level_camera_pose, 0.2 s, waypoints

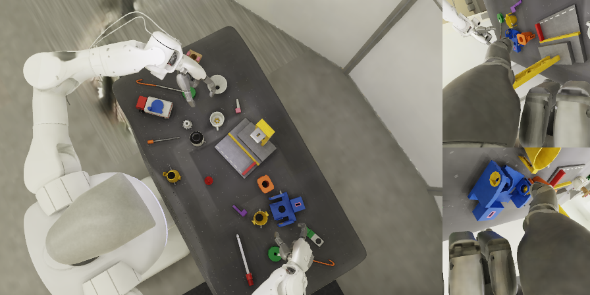R 253 1228 -136, -21 86 46, -95 -7 -30, 83, tips -58 -51 198, -58 -146 197, -23 -77 97, -4 -81 91, 15 -88 82. L -80 1030 337, 8 73 -68, 68 46 57, 71, tips -53 59 200, -53 144 199, -21 75 100, -1 76 94, 18 83 84. Camera 1322, 0 99 16, 100 0 0
R563807216479586546405493470083t500500500i500500500m500500500r500500500l500500500 L480757334508573432568546557071t500500500i500500500m500500500r500500500l500500500

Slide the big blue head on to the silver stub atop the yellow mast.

R564808216481586547405495470085 L480757334508573432568546557070
